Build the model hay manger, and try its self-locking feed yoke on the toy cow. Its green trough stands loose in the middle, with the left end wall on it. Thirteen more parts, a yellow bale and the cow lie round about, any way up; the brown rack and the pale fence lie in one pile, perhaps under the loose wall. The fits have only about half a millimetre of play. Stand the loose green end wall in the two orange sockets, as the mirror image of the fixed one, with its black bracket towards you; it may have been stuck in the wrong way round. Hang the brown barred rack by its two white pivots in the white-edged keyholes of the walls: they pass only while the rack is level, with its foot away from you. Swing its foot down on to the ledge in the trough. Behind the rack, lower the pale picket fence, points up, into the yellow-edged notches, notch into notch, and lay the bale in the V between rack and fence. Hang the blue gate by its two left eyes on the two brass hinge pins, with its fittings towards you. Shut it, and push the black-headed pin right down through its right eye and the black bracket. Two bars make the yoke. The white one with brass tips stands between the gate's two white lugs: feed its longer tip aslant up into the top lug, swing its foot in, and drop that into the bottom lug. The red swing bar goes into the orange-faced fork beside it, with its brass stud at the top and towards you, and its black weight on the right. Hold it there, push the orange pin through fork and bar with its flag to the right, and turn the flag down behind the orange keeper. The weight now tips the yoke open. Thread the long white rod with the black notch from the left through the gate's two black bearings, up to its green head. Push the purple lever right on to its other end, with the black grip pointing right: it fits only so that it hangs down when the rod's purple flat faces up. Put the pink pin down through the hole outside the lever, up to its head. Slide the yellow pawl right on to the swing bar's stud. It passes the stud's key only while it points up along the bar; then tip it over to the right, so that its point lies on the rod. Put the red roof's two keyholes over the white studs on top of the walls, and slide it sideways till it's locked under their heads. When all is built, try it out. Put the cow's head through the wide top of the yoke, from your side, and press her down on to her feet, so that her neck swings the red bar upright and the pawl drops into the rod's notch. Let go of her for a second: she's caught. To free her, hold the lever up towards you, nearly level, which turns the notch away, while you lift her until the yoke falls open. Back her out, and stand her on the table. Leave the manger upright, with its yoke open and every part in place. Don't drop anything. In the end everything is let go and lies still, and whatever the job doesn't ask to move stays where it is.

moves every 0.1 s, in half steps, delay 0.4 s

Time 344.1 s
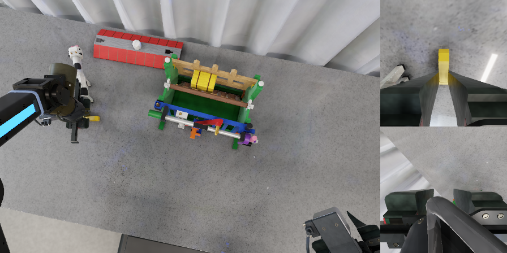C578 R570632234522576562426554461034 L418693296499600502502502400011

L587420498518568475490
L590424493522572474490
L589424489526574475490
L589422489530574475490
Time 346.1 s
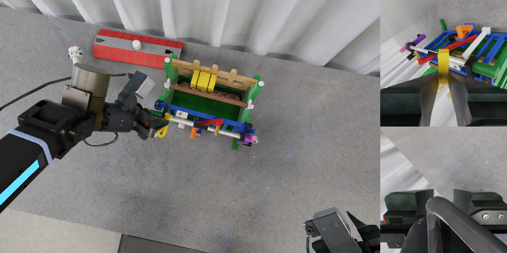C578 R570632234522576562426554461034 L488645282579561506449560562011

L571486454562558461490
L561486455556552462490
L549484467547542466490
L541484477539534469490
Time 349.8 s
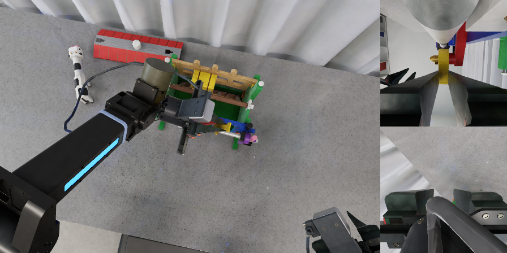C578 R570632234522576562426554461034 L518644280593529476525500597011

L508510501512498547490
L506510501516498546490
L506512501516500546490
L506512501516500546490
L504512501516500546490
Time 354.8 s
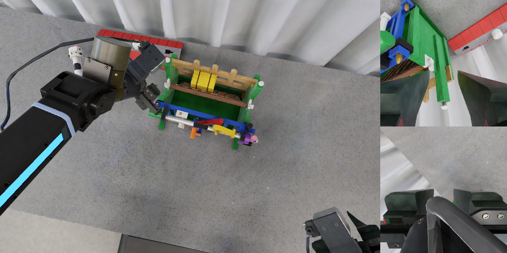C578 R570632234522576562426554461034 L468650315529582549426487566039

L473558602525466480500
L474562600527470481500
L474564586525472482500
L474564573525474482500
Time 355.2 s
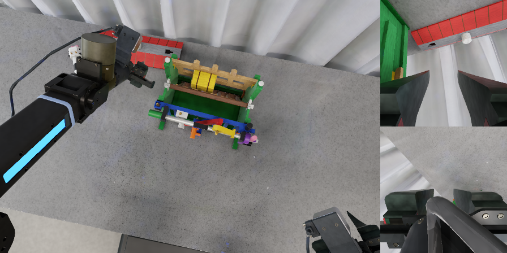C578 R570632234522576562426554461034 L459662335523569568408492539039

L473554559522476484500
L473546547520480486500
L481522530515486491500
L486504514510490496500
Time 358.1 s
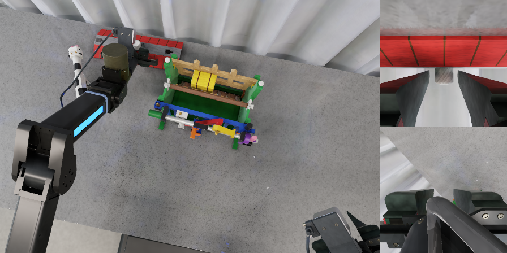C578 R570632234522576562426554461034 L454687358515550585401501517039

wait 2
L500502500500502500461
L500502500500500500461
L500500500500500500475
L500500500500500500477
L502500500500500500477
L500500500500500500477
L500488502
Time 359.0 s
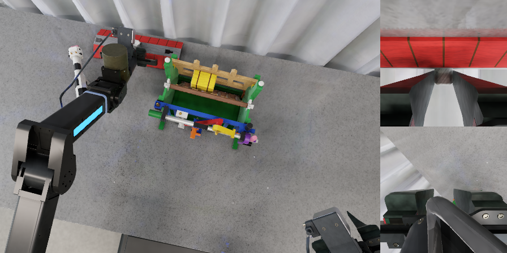C578 R570632234522576562426554461034 L454687358515550585402501517023

L501474504
L499450504500502500490
L499426508
L500390514506502499490
L500372514506502499490
L500364510
L499368504
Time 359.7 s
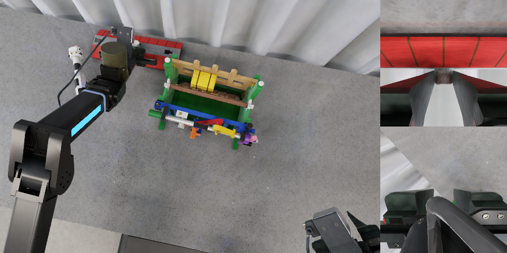C578 R570632234522576562426554461034 L453683357515553584402501517023

L507370495
L516368489
L534372476
L551382463504504497490
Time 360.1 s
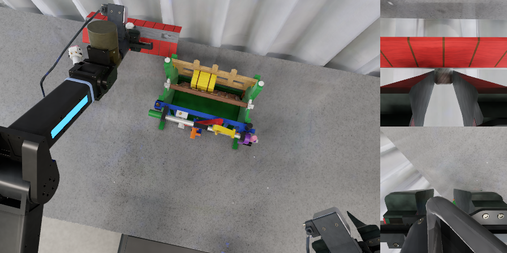C578 R570632234522576562426554461034 L453661359516552584402501518023

L566400448
L571416441
L580434436502500500490
L586444435502502498490
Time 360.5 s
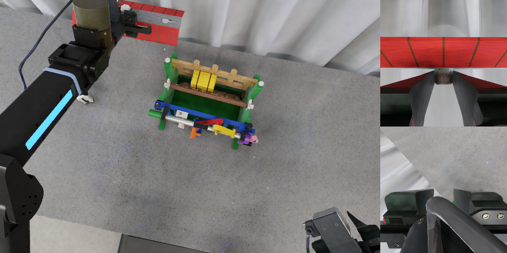C578 R570632234522576562426554461034 L460638354518551584402501520023

L588458432
L588468432502500498490
L588478430
L588484430502500498490
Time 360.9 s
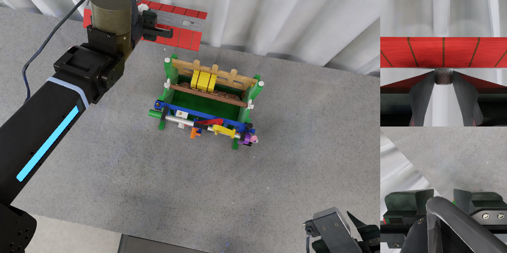C578 R570632234522576562426554461034 L474629343519552583403501522023

L583486429
L581488428503500495490
L574490431505498495490
L566490436507498495490
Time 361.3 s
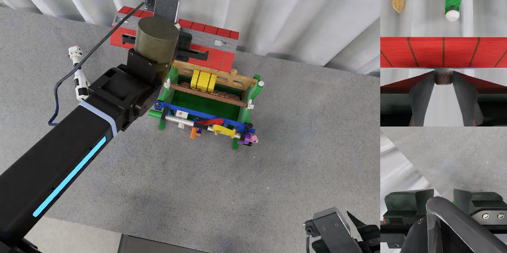C578 R570632234522576562426554461034 L492628329521554582403500525024

L554494456507498495490
L544500472507498495490
L525512504507496495490
L512526522504496497490
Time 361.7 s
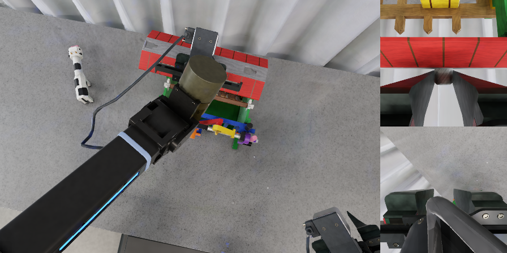C578 R570632234522576562426554461034 L508631315522554581404500527024

L502508522504496497490
L500484514505498495490
L499482506506498497490
L503482506506498497490
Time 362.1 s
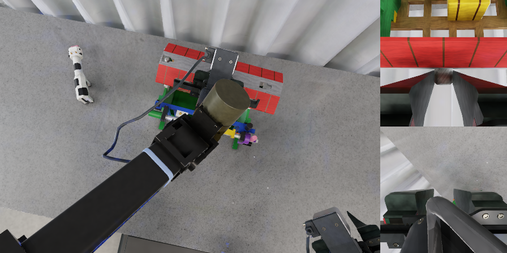C578 R570632234522576562426554461034 L514637312523554581404500527024

L503482504
L501484504
L503484504
L502488502
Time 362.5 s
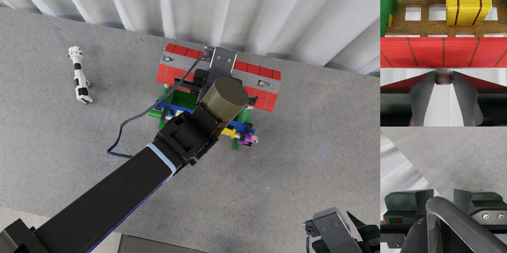C578 R570632234522576562426554461034 L514637314523553582404501526024

L502490500
L500494500
L500494500
L500496500
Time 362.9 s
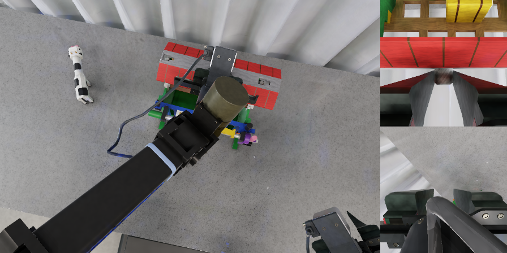C578 R570632234522576562426554461034 L514636314522552583403501526024

hold
hold
hold
L500500498
L500504498502500502490
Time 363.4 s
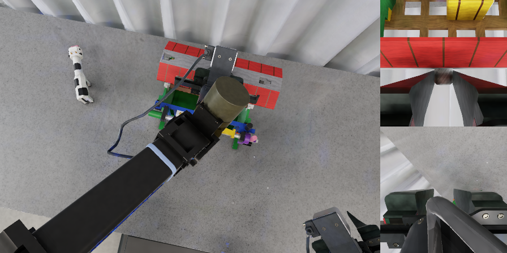C578 R570632234522576562426554461034 L514635314522551583403501526024

L500510498
L497516496
L498518498
L498520498
L500522500
L498526498
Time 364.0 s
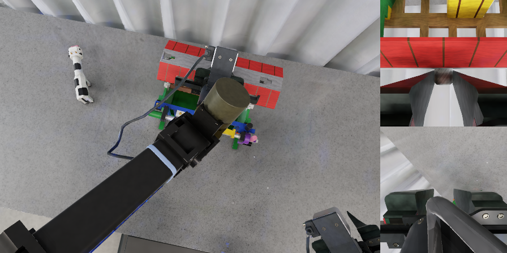C578 R570632234522575562426554461034 L514635314523550584403501526024

L498528498
L498530498500500502490
L498526500
L500520498
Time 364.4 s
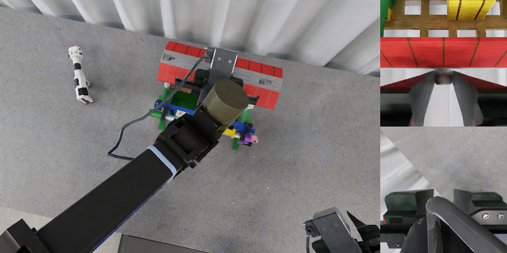C578 R570632234522575562426554461034 L514636314523549584403501526024

L500514498
L498516498
L498516498
L498516498
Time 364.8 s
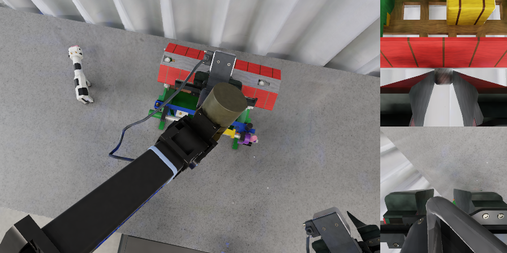C578 R570632234522575562426554461034 L514638314523548585403501526024

L498514498
L500512498
L500504500
hold
hold
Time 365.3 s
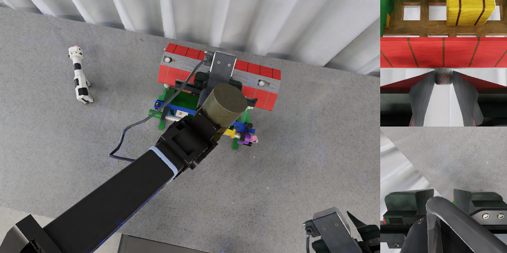C578 R570632234522575562426554461034 L514639314522549584403500526024

L496500501
L494500501
L490500504
L488500502
L486500502
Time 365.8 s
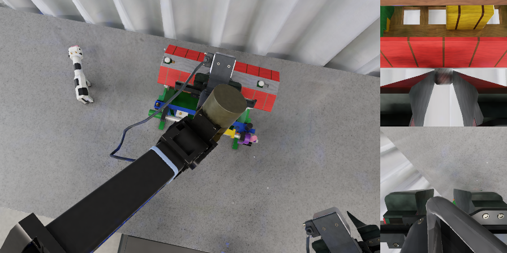C578 R570632234522575562426554461034 L514640314522549584403500526024

L486498502
L485500505
L487500504
L486498502
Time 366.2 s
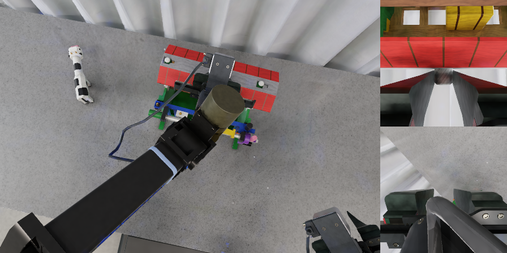C578 R570632234522575562426554461034 L513640314523549584404500526024

L486498502
L486500502
L488500502
L488500502
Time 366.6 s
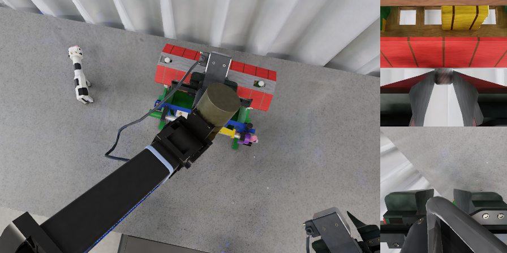C578 R570632234522575562426554461034 L512640314523549584404500527024

L488500504
L488500504
L488500504
L488500504
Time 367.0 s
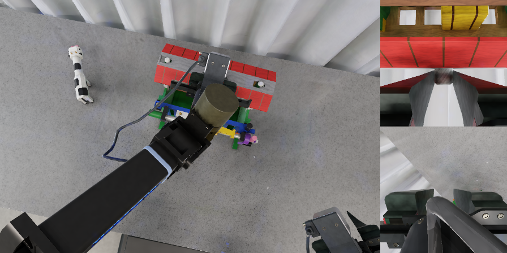C578 R570632234522575562426554461034 L512640314524549584404501527024

L490500504
L490500504
L490500504
L490500504
L492500503
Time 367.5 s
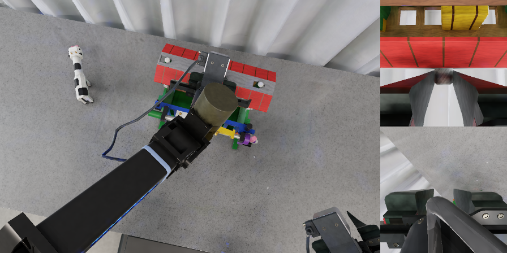C578 R570632234522575562426554461034 L512640314525549583404501528024

L492500503
L492500503
L494500503
hold
L504500497
L504500497
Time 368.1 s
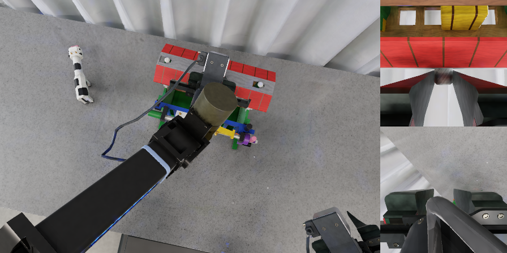C578 R570632234522575562426554461034 L510640315523550584403501526024

L504500497
L504500497
L504498497
L504498497
L504500497
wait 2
L500500500500500500517
L500500500500500500517
L502500500500500500514
L513500496497506496500
L513500496497506496500
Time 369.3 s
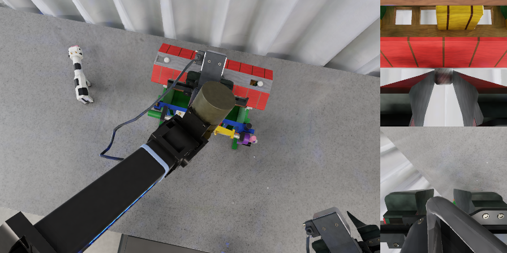C578 R570632234522575562426554461034 L510640315522549584403500526025

L513500496497506496500
L512498498499504496500
L508498499
L506498499
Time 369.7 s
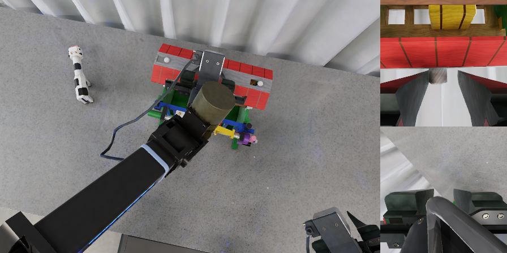C578 R570632234522575562426554461034 L508640315520549585403498523039

L504498499
hold
hold
hold
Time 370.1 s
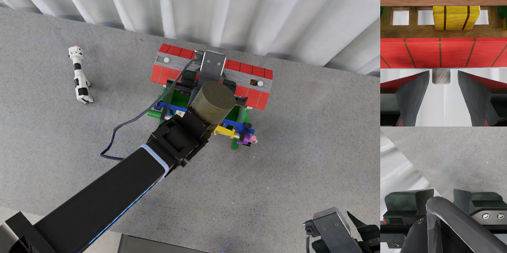C578 R570632234522575562426554461034 L509640315521550584403499525039

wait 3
L498484490
L495468481
L488464478
L481474481
L461492486496496503500
L447500489494494501500
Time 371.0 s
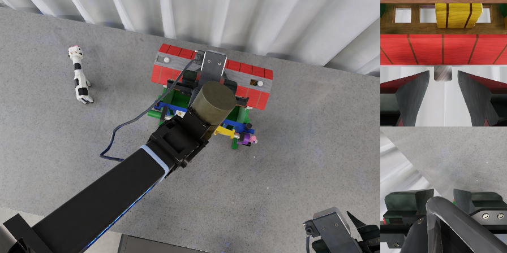C578 R570632234522575562426554461034 L510637313523549584403501526039

L422506495493492497500
L403510500495490495500
L390518510492486491500
L387522515492484489500
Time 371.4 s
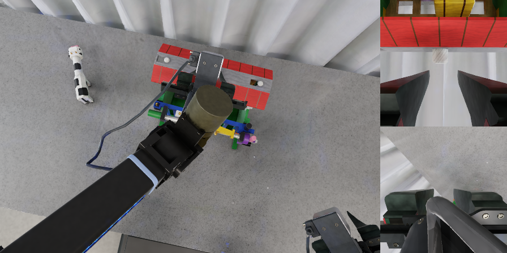C578 R570632234522575562426554461034 L503633310522550584403502524039

L389530515491484485500
L389534515489484486500
L391536516489482482500
L393540516490482479500
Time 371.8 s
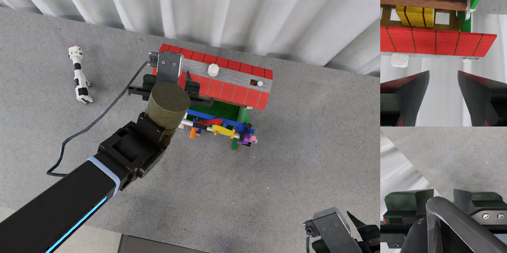C578 R570632234522575562426554461034 L484636311517553583401507516039

L395546516490484477500
L397550517492484475500
L400554519491484473500
L404562518491486471500
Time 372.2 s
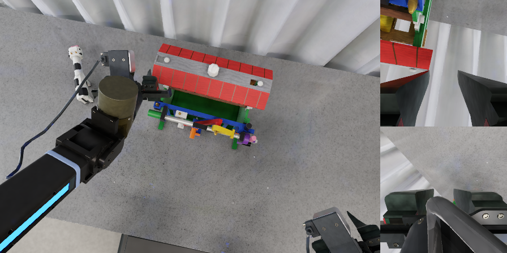C578 R570632234522575562426554461034 L463643314513557581402518503039

L403564516493486469500
L403564514493486469500
L404564508494486466500
L405562502496488466500
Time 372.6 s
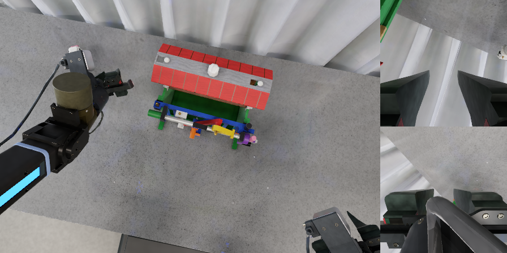C578 R570632234522575562426554461034 L440655318514559579408537489039

L412562497498494466500
L422560495503498467500
L444554491505506471500
L460546491508512476500
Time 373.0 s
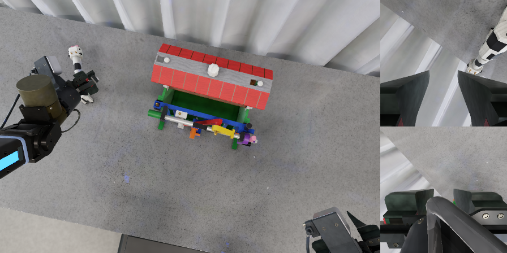C578 R570632234522575562426554461034 L423665320518559579418553479039

L481522495508510487500
L496504499505506495500
L504496501
hold
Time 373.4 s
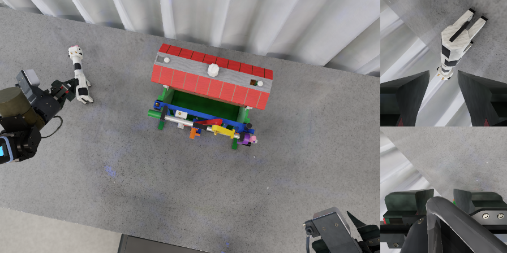C578 R570632234522575562426554461034 L411677318529553580429568480039

hold
L502504498
L502504498
L500504498
